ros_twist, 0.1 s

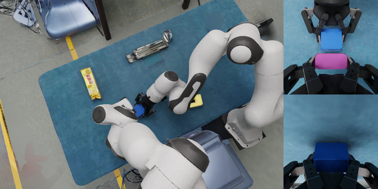R 301 241 25, -9 57 -82, -99 -16 0, 60. L 293 307 99, 4 -37 -93, -99 -15 2, 59. Camera 52 346 1253, 26 -12 -96, -44 -90 0

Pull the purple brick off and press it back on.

right_twist: {linear: {x: 0.000, y: 0.000, z: 0.000}, angular: {x: 0.00, y: 0.00, z: 0.00}}
right_gripper: {position: 0.020}
left_twist: {linear: {x: 0.004, y: -0.043, z: -0.005}, angular: {x: 0.01, y: 0.00, z: 0.03}}
left_gripper: {position: 0.019}
